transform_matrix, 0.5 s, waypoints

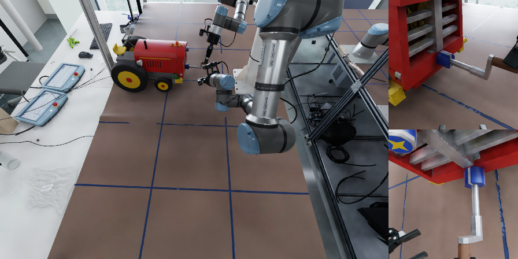R 337 -4 172, 29 54 -79, -3 -82 -57, 15. L 358 126 135, 41 -71 -58, -87 -50 0, 43. Camera 375 1114 1009, 2 -56 -83, -100 -3 0
right matrix: 0.956 -0.027 0.291 0.337 -0.188 -0.819 0.542 -0.004 0.223 -0.573 -0.788 0.172; gripper: 0.015
left matrix: 0.287 -0.867 0.407 0.358 -0.499 -0.497 -0.710 0.126 0.818 0.001 -0.575 0.135; gripper: 0.043

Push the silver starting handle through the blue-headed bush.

right matrix: 0.956 -0.027 0.291 0.359 -0.188 -0.818 0.543 -0.005 0.223 -0.574 -0.788 0.172; gripper: 0.000
left matrix: 0.288 -0.867 0.407 0.358 -0.499 -0.498 -0.709 0.127 0.817 0.001 -0.576 0.134
